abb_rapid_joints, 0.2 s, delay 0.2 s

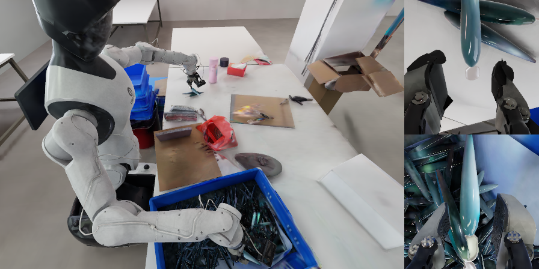R joints -39 -42 56 -61 -28 32 60, 547 -513 84, 39 -18 -90, -55 -83 -7, 41. L joints 34 -23 -27 -55 69 -57 -34, 398 669 87, 9 25 -96, -84 -49 -21, 41. Camera 378 -634 885, 5 68 -73, 100 -7 0
T_ROB_R: MoveAbsJ [-39.3,-41.6,55.5,-61.1,-28.4,32.2,60.3], vmax, fine, tool0;
T_ROB_R: g_MoveTo 41.2;
T_ROB_L: MoveAbsJ [33.6,-22.7,-27.5,-54.6,69.3,-57.0,-33.6], vmax, fine, tool0;
T_ROB_L: g_MoveTo 41.2;

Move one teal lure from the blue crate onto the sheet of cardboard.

T_ROB_R: MoveAbsJ [-40.0,-41.9,55.8,-60.1,-28.1,31.4,59.1], vmax, fine, tool0;
T_ROB_R: g_MoveTo 40.7;
T_ROB_L: MoveAbsJ [31.9,-22.5,-22.4,-54.2,69.8,-55.3,-30.5], vmax, fine, tool0;
T_ROB_L: g_MoveTo 41.0;
